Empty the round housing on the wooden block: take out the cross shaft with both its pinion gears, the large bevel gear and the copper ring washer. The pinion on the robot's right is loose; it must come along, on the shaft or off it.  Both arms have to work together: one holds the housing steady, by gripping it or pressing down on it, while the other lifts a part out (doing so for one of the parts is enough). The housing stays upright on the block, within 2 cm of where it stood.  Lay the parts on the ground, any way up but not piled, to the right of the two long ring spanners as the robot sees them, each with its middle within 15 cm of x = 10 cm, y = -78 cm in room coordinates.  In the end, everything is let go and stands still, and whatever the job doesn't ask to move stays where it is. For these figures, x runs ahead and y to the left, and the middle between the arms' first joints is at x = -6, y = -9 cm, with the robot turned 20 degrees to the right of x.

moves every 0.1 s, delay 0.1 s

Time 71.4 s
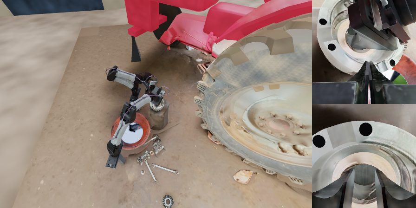C553 R505750438532584544579501439027 L494734446555528421435456438000

R499494499499500500519 L495517504503497508500
R499491499499500500519 L494517504503497508500
R500483499500500500519 L495517504503497508500
R501475500500500500519 L495517504502497508500
R501465500501500499519 L495517504503497508500
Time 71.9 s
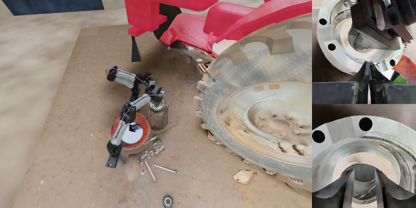C553 R504748437532585542579501439027 L494734446555528421435456438000

R501459500502500499519 L494517504503497508500
R498459495500500500519 L494517504503497508500
R495457492500500500519 L495517504503497508500
R496469493500500500519 L495517504503497508500
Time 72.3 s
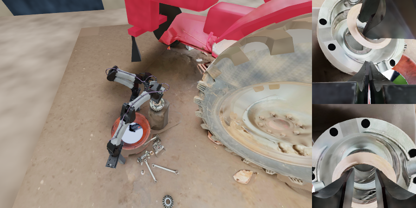C553 R504735437533583544579501439027 L494734446555528421435456438000

R496485494499499501519 L495517504503497508500
R497493495499499501519 L495517504503497508500
R500491499501499500519 L495517504503497508500
R502490501502499499519 L495517504503497508500
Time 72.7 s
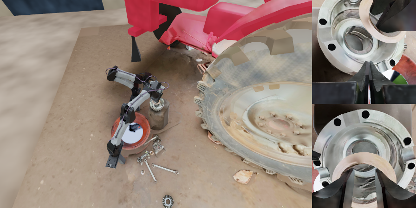C553 R503734435532585542579501439027 L494734446555528421435456438000

R502490502502499499519 L495517504503497508500
R502491502502499499519 L495517504503497508500
R502494502502499499519 L495517504503497508500
R501499501501499500519 L495517504503497508500
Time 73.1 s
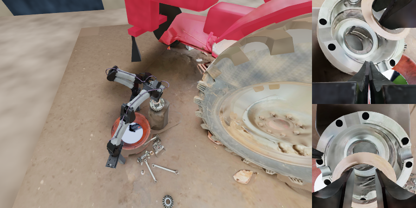C553 R503731436533584543579501439027 L494734446555528421435456438000

R500500501500499500519 L495517504503497508500
R500500501500499500519 L495517504503497508500
R503500486500503500519 L495517504503497508500
R506501470500507500519 L495517504503497508500
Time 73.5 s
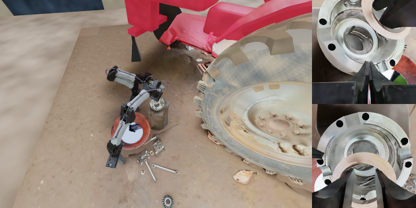C553 R503731436532584543579501439027 L494734446555528421435456438000

R506501466500508500519 L495517504503497508500
R515493465503510497519 L495517504503497508500
R520491466505512495519 L495517504503497508500
R517496462504513496519 L495517504503497508500
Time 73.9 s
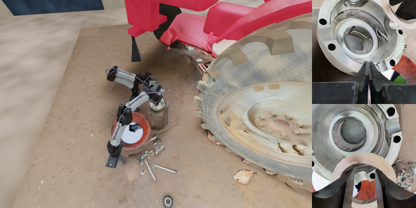C553 R502732423533586539575501434027 L494734446555528421435456438000

R515498471503511497519 L495517504503497508500
R515499471503512497519 L494512504503497508500
R515501468503512497519 L494506504503497507500
R513504459502514498519 L494501504504496507500
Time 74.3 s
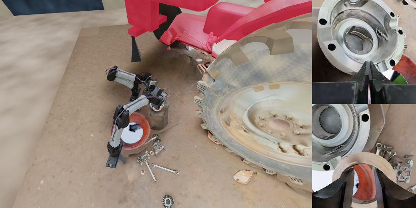C553 R504731413536586537570501428027 L494734446555528421435456438000

R514501467502512497519 L494500504504496508500
R515500467502513496519 L495493504504496506500
R513501466502513496519 L496486503505497504500
R511505458501514497519 L496479503506497502500
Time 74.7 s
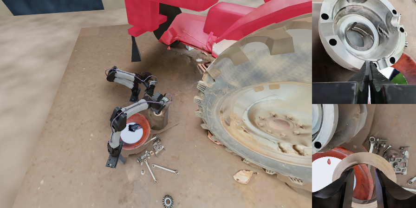C553 R506732402540585533562501422027 L493735447556532424439455435000

R512503466501512497519 L498478502505498500500
R513503466501512497519 L499471501507498497540
R512505465501512497519 L498470502508498496540
R510508457501514498519 L498465502510498494540
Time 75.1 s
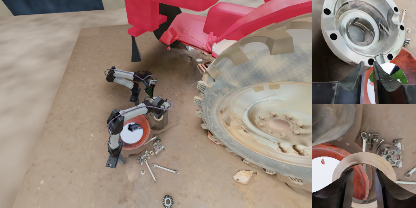C553 R508732389544585528553501415027 L491731448557539428442457431039

R509507464501512498519 L499469503508498494522
R510506464501512497519 L498471504510497494517
R509507464501512497519 L497471505511496494507
R508510457501514498519 L497466505513496492500
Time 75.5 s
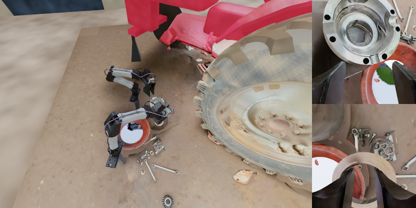C553 R509734377547585524544501410027 L490726449559544432442465427060

R508508465500512498519 L499468505511496492500
R508508465500512498519 L498470507512495492500
R507510464500512497519 L497471508513494492500
R506513456500514498519 L497467509515494490500
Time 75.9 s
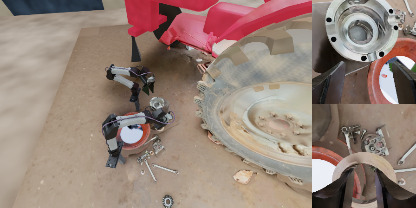C553 R511736365549585519535501406027 L489721449561550438441476423060

R506510463500512498519 L499469509512493490500
R507510465501511497519 L500472511511492491500
R506511464501511497519 L500474512511492491500
R504514457500513498519 L500470511510492491500
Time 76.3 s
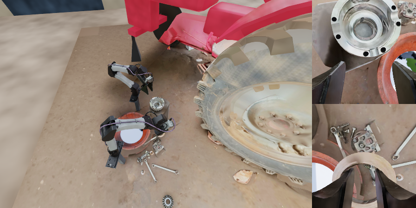C553 R511739353551585513524500403027 L487717449564555446441490420060

R505511465500511498519 L502471510507492491500
R504512467500510498519 L504476510504492493500
R503514465500510498519 L504481509501493495500
R501517457500512498519 L503482506498494496500
